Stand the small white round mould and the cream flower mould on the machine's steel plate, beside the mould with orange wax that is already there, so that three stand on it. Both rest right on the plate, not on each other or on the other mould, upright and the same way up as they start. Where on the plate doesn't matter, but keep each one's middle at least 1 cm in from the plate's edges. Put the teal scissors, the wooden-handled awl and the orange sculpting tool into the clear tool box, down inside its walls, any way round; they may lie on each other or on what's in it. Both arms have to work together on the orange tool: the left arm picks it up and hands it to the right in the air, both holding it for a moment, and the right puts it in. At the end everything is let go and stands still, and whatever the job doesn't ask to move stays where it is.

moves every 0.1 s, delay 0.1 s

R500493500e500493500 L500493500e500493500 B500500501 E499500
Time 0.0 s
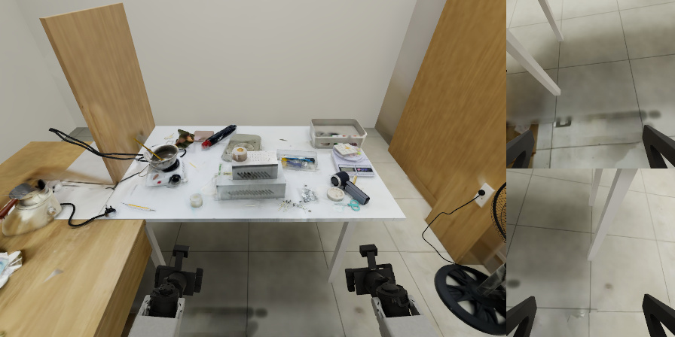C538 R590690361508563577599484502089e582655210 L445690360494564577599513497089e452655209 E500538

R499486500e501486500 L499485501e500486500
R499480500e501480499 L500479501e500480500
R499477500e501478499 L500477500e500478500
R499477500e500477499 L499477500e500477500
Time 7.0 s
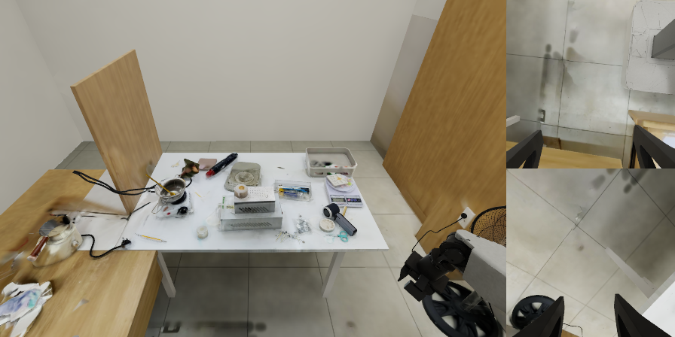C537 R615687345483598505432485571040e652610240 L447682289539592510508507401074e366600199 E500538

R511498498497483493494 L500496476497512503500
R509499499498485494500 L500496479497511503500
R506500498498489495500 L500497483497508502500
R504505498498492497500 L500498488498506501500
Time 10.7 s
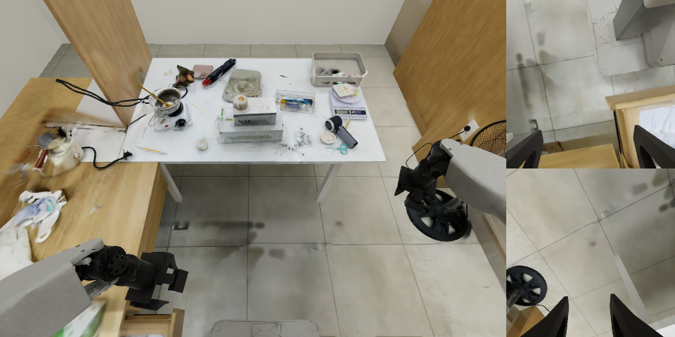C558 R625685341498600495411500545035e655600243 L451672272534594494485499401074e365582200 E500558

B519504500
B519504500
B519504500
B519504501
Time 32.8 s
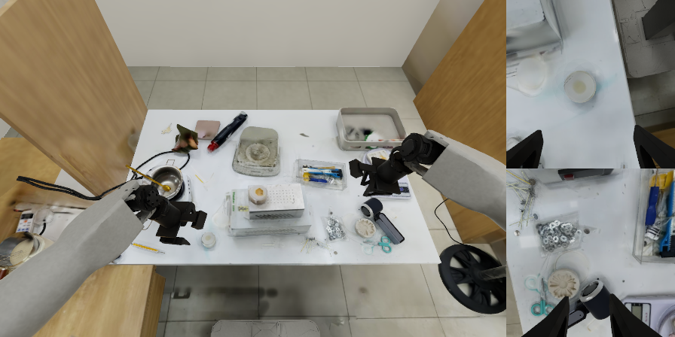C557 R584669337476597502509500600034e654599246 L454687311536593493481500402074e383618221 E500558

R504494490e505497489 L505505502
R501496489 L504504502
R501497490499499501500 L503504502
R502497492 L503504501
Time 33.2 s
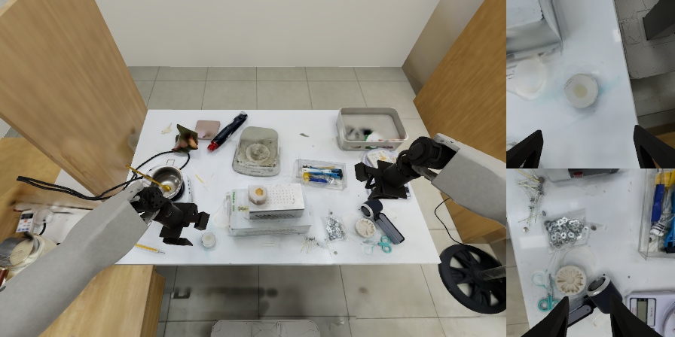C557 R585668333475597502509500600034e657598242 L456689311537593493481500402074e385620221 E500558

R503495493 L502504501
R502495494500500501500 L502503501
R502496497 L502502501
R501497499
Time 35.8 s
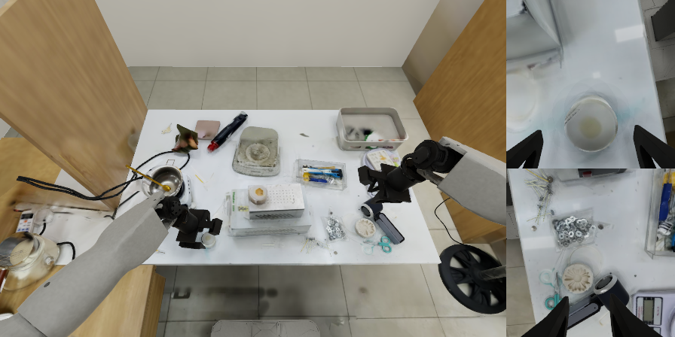C557 R586667331474597502509500600034e658597240 L463706313537593493481500402074e394628224 E500558

L502504500
L502505500
L503505499
L503504499
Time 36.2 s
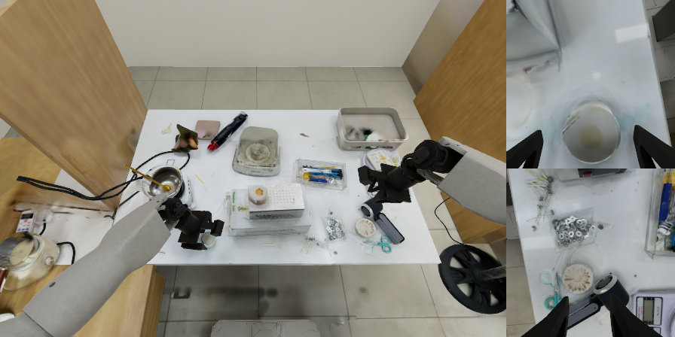C557 R586667331474597502509500600034e658597240 L463708313537593493481500402074e395629224 E500558

hold
hold
hold
hold
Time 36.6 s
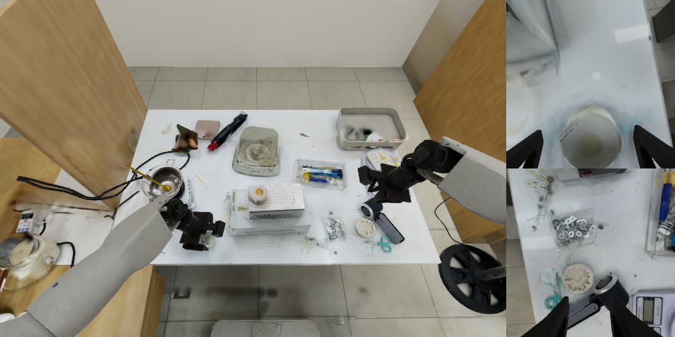C557 R586667331474597502509500600034e658597240 L464709313537593493481500402074e396629224 E500558

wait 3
L500499500499501500463
L500498500499501500463
L500498500500500500477
L501499500500500500493
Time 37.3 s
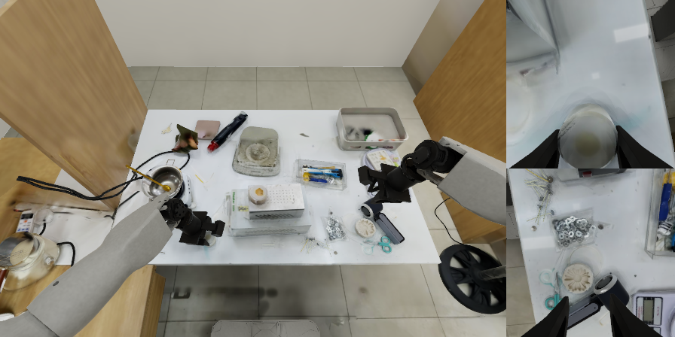C557 R586667331474597502509500600034e658597240 L464709313537593492480500402045e396629224 E500558

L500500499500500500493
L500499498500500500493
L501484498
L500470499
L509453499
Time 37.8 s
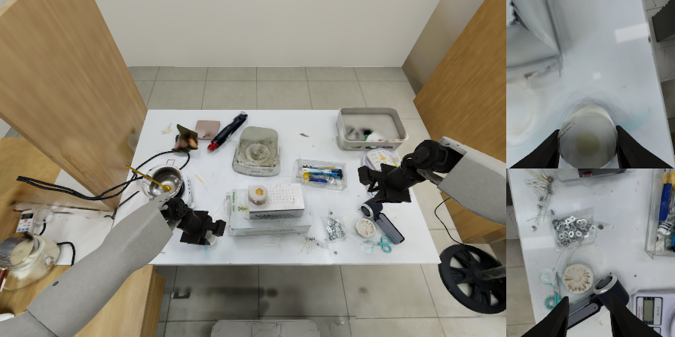C557 R586667331474597502509500600034e658597240 L466704313537593492479500402045e395628225 E500558

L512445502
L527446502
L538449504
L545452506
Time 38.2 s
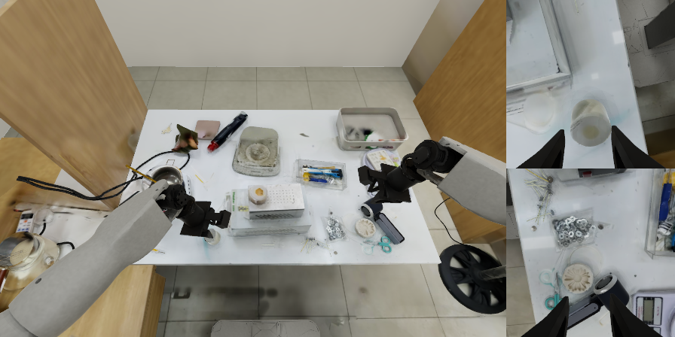C557 R586667331474597502509500600034e658597240 L472684314536593492481499402036e394626228 E500558

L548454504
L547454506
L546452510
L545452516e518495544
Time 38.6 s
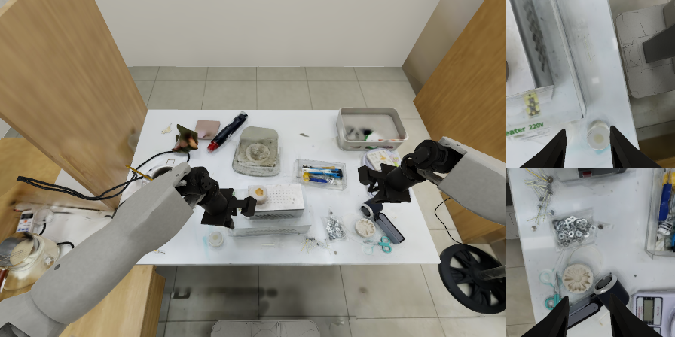C557 R586667331474597502509500600034e658597240 L490668315536593491481498402036e400628239 E500558

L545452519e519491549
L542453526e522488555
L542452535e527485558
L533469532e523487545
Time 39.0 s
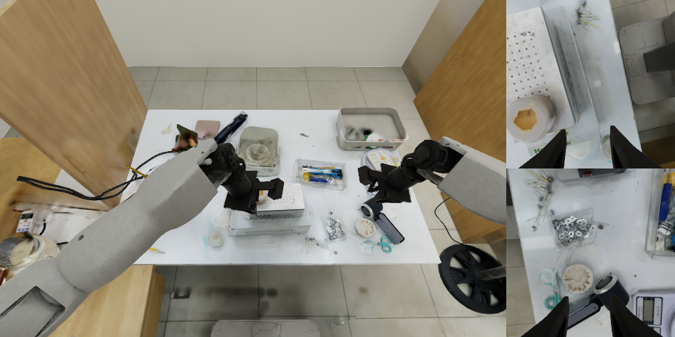C557 R586667331474597502509500600034e658597240 L504654322536593492480499402036e406626254 E500558

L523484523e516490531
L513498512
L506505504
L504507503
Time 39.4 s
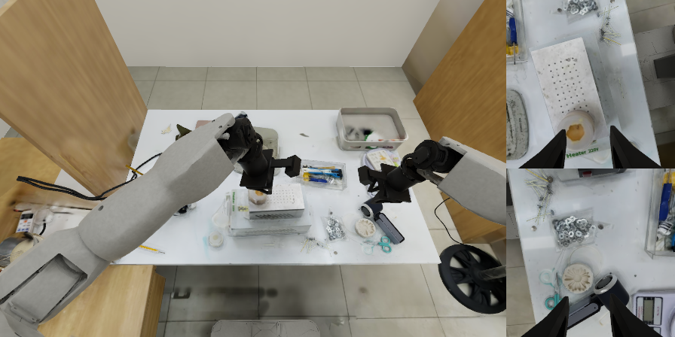C557 R586667331474597502509500600034e658597240 L511651330537593493480501402036e412623264 E500558

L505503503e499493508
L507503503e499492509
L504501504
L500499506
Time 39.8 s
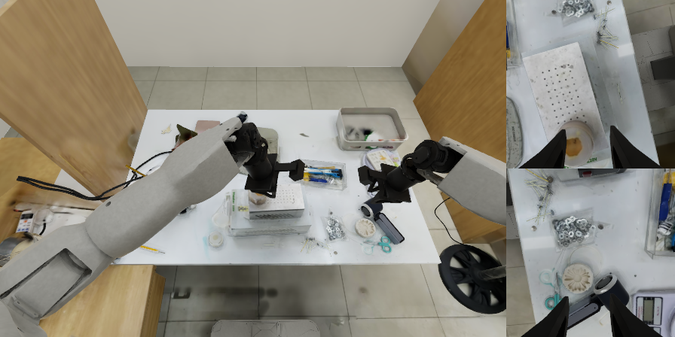C557 R586667331474597502509500600034e658597240 L514653330537593491479499402036e412623266 E500558

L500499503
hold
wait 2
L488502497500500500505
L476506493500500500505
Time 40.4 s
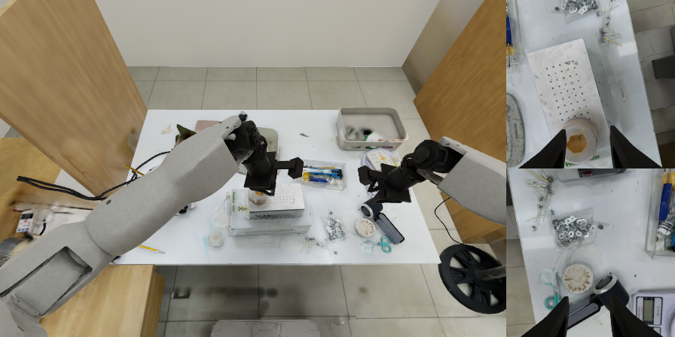C557 R586667331474597502509500600034e658597240 L513653331537593492480500402038e410622265 E500558

L466510490499499500509
L461516487498499501507
L463516486e469490478
L465515486499500501507e470489479
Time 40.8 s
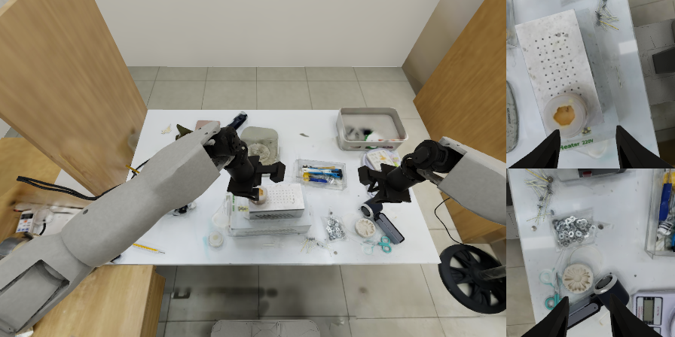C557 R586667331474597502509500600034e658597240 L500657328537592493481500402046e402621258 E500558

L463515488499500501507
L465516489
L467520486499500500507
L467520486499500500506
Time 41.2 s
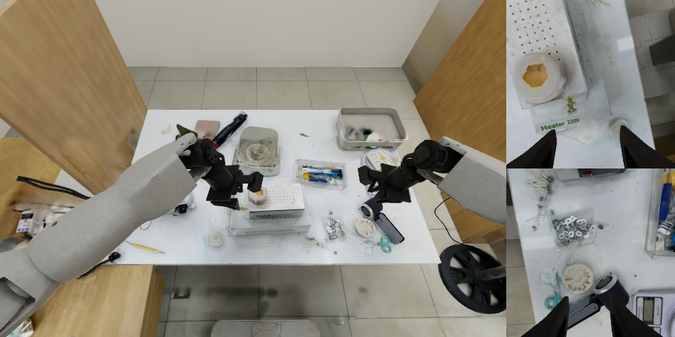C557 R586667331474597502509500600034e658597240 L487663325537593493480501402055e393617250 E500558

L467520486
L468522487499500501506
L469524488499500501506
L471524488
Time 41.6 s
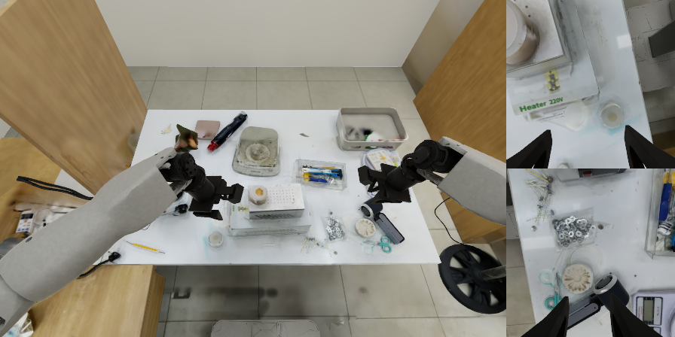C557 R586667331474597502509500600034e658597240 L476671321537593493480501402062e386615242 E500558

L470525488498500501506
L471525489499499500506
L474523490
L482517490
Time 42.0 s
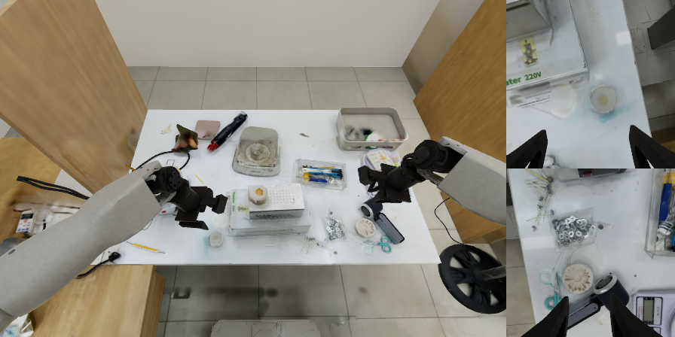C557 R586667331474597502509500600034e658597240 L465680318537593493481501402067e382613236 E500558

L492516492
L498515495
L501516495
L502514495
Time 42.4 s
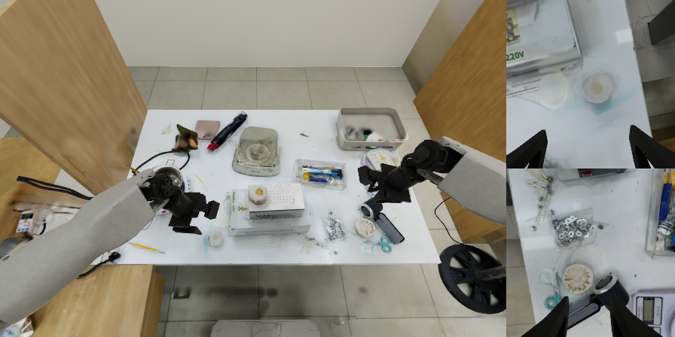C557 R586667331474597502509500600034e658597240 L462685317537593494482501402067e381613233 E500558

L502512494
L502509495
L501509496
L500509496
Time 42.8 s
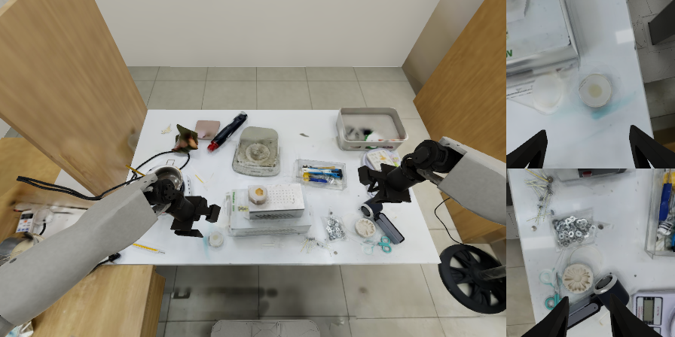C557 R586667331474597502509500600034e658597240 L462688316537593494482501402067e382614233 E500558

L501509495
L501507495
L502505496
L501502497
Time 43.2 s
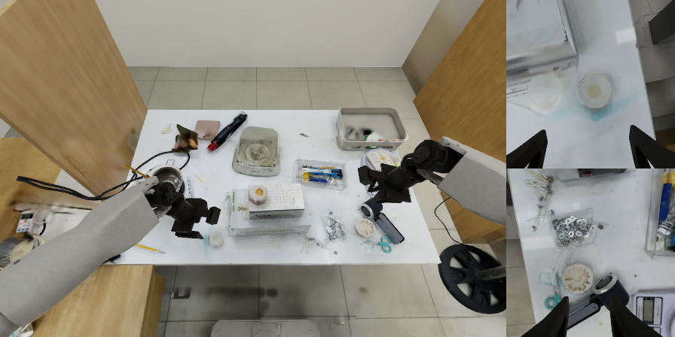C557 R586667331474597502509500600034e658597240 L462691316537593493482500402067e383615232 E500558

L501501497
L501501497
L501501497
L501501497
L501501497
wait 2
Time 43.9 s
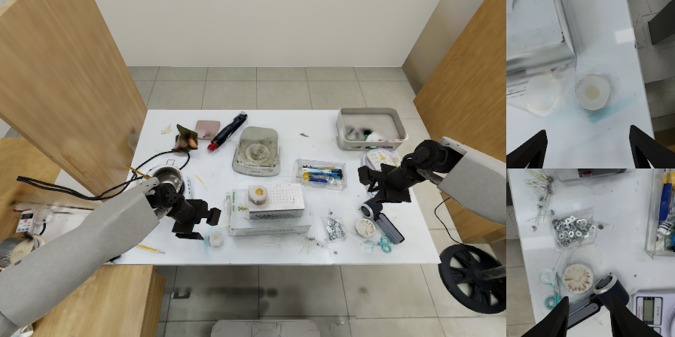C557 R586667331474597502509500600034e658597240 L462692315537593493481500402067e383615232 E500558

hold
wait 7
L504508499
L507517498
L511526495
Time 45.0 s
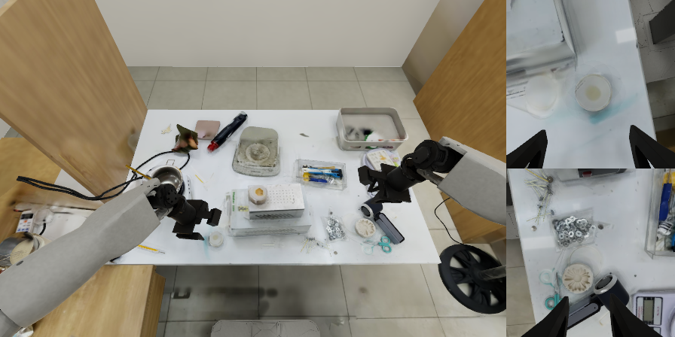C557 R586667331474597502509500600034e658597240 L463694316537593494481501402067e384617232 E500558

L512526494
L511522496
L506512498
L504509500
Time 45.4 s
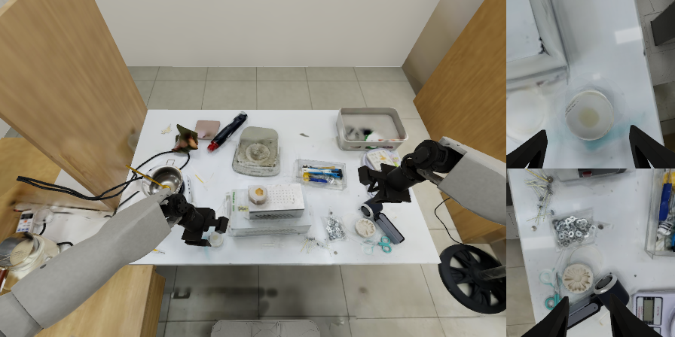C557 R586667331474597502509500600034e658597240 L468704314537593493481500402067e388621232 E500558

L504509500
L503509499
L504508498
L503505499
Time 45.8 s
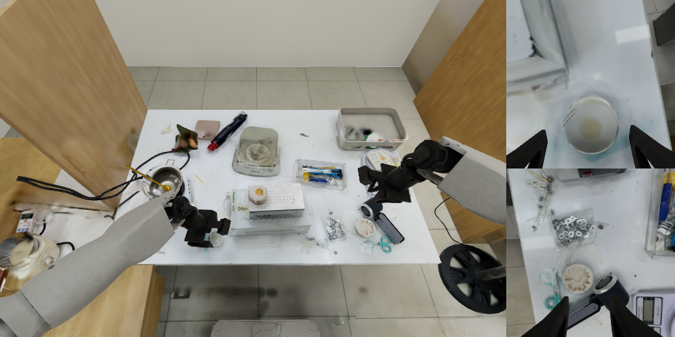C557 R586667331474597502509500600034e658597240 L469707313537593493481500402067e390622232 E500558

L503505500
L502506500
L502506499
L503504499
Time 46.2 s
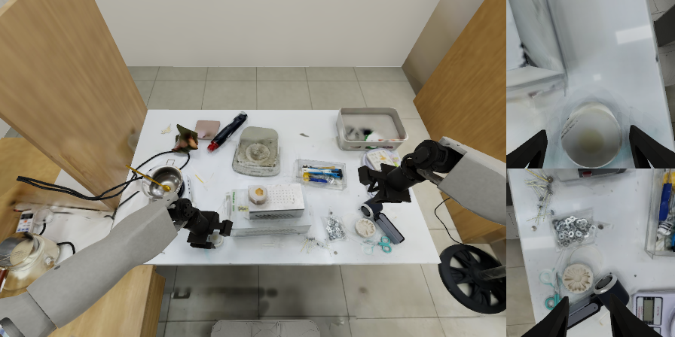C557 R586667331474597502509500600034e658597240 L470710313537593493481500402067e391624232 E500558

L501502500
hold
hold
hold
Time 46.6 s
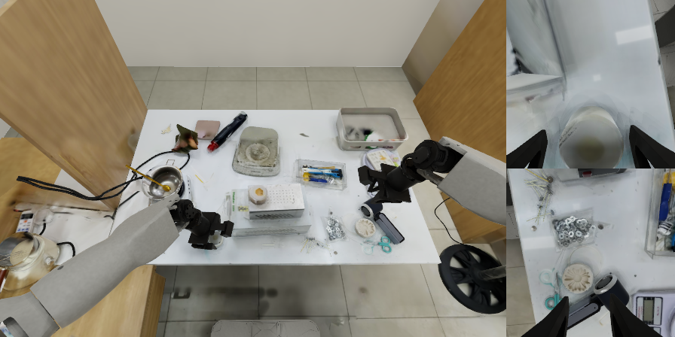C557 R586667331474597502509500600034e658597240 L470710313537593493481500402067e392624232 E500558

hold
L500499500500501501464
L500499500500501501464
L500498500500500500478
L500498500500500500488
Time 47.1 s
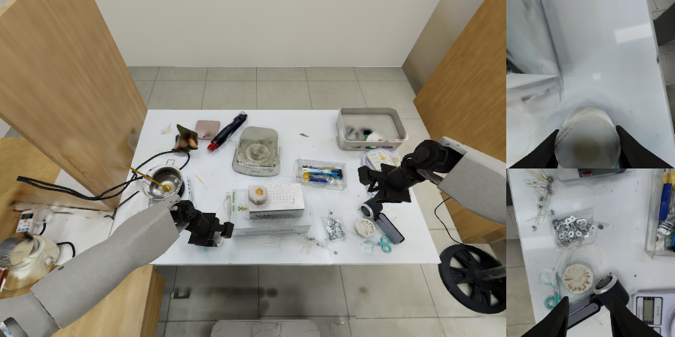C557 R586667331474597502509500600034e658597240 L470711313536593493481500402045e392624232 E500558

L500498500500500500488
L500497501500500500488
L500487501
L500475501
L500461501
L497452503
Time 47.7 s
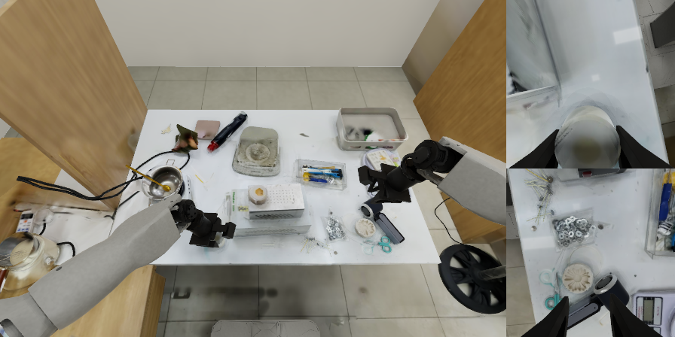C557 R586667331474597502509500600034e658597240 L472705310537593491479499402045e390622232 E500558

L495466506
L497484506
L497497502
hold
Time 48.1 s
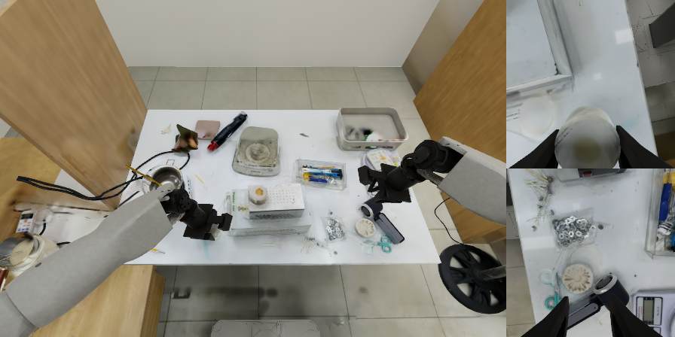C557 R586667331474597502509500600034e658597240 L470696313536593493480500402045e387619233 E500558

hold
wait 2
L506486499
L512473497
L521456496
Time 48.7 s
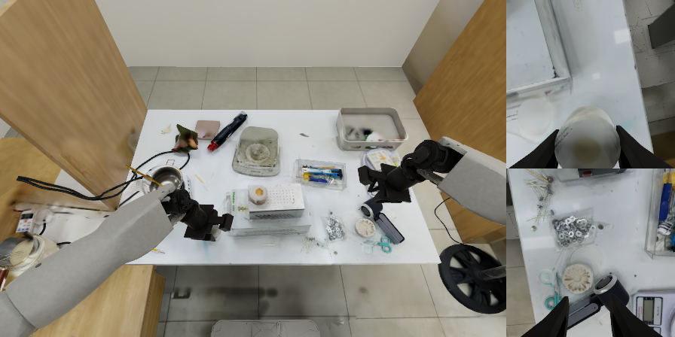C557 R586667331474597502509500600034e658597240 L473692311536593492480499402045e387619234 E500558

L525447499
L528442507
L532443512
L536448518
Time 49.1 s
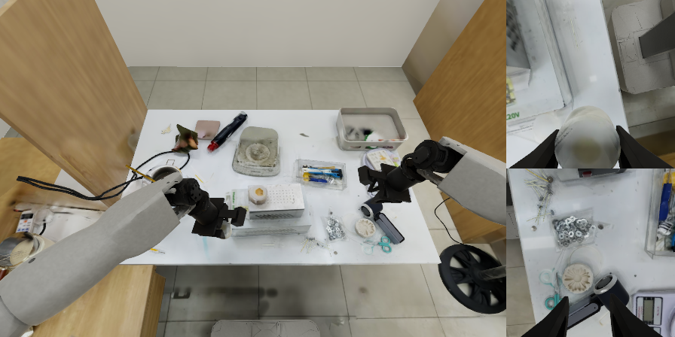C557 R586667331474597502509500600034e658597240 L482673311535593491481497402045e388618239 E500558

L542451522
L544456529
L545461532
L540468531
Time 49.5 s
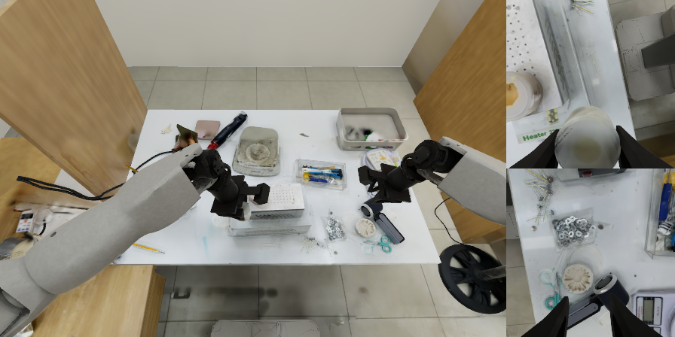C557 R586667331474597502509500600034e658597240 L498657320536593491480498402045e397619253 E500558

L532475527
L525480521
L519485517
L511490511
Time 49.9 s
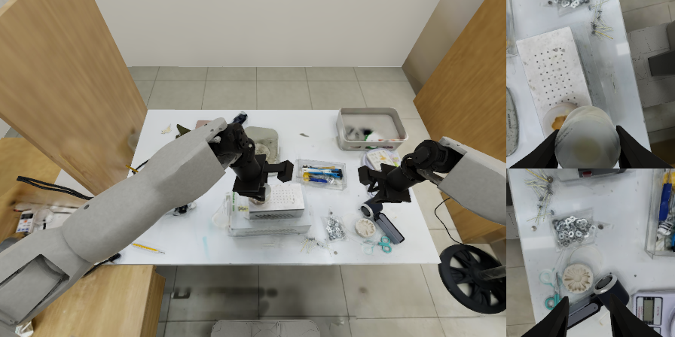C557 R586667331474597502509500600034e658597240 L508650328537593492480499402045e406619264 E500558

L508499508e504493511
L508506507e503494509
L507506508
L506503509
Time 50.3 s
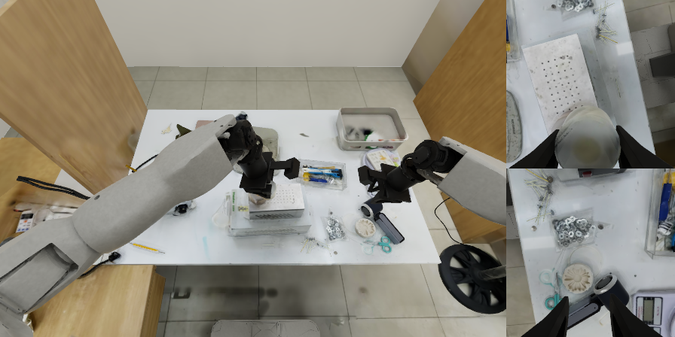C557 R586667331474597502509500600034e658597240 L511653330536593491480498402045e408619267 E500558

L507501508
L507501506
L506501505
L505501506
